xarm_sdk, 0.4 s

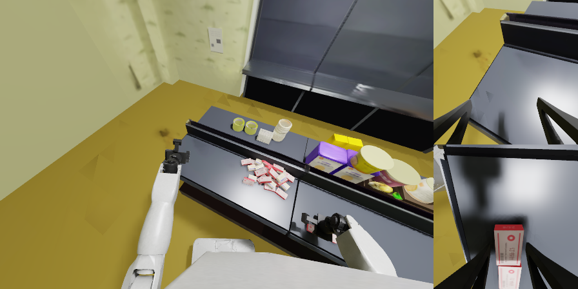R 228 -465 31, -1 0 -100, 91 -42 0, 48. L 605 294 178, 79 7 -61, -1 -99 -14, 89. Base. Camera 158 60 896, 58 1 -82, 2 -100 0
right.set_servo_cartesian([228.1, -464.6, 30.9, -179.8, 0.3, 65.3])
right.set_gripper_position(451)
left.set_servo_cartesian([605.3, 293.8, 178.1, -167.3, -51.2, -10.8])
left.set_gripper_position(840)
base.move(0.0, 0.0, 0.0)

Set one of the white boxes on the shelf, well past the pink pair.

right.set_servo_cartesian([230.2, -467.6, 67.9, -180.2, 0.5, 65.3])
right.set_gripper_position(457)
left.set_servo_cartesian([605.3, 293.8, 178.2, -167.3, -51.2, -10.8])
left.set_gripper_position(839)
